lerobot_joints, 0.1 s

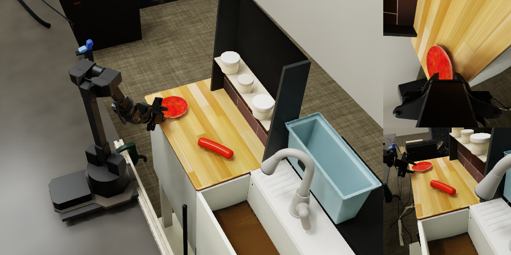R joints 39 -3 70 0 -29 90, 211 163 28, 65 45 -61, -46 -40 -79, 26. Camera -106 -815 1030, 27 64 -72, 92 -39 0
{"j1.pos": 38.7, "j2.pos": -3.0, "j3.pos": 69.6, "j4.pos": 0.0, "j5.pos": -28.7, "j6.pos": 89.5, "grip.pos": 47}

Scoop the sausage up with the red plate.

{"j1.pos": 38.5, "j2.pos": 0.8, "j3.pos": 68.9, "j4.pos": 0.2, "j5.pos": -32.4, "j6.pos": 89.3, "grip.pos": 47}
